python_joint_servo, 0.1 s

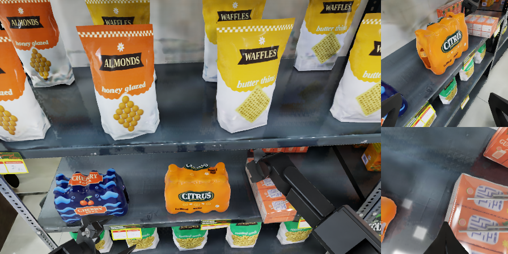R joints -42 28 43 -79 -42 -8 63, 580 -198 102, 54 16 -83, 36 -93 5, 0. L joints -14 -48 0 122 40 -26 -25, 327 212 191, 66 -66 -35, -74 -65 -16, 99. Camera -14 29 869, 73 -1 -68, -4 -100 -2
right.servo_j([-0.726, 0.495, 0.743, -1.372, -0.726, -0.132, 1.101])
right.gripper.move(0.000)
left.servo_j([-0.250, -0.839, 0.003, 2.129, 0.702, -0.453, -0.433])
left.gripper.move(0.099)

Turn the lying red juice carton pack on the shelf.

right.servo_j([-0.770, 0.477, 0.750, -1.321, -0.719, -0.103, 1.084])
left.gripper.move(0.100)
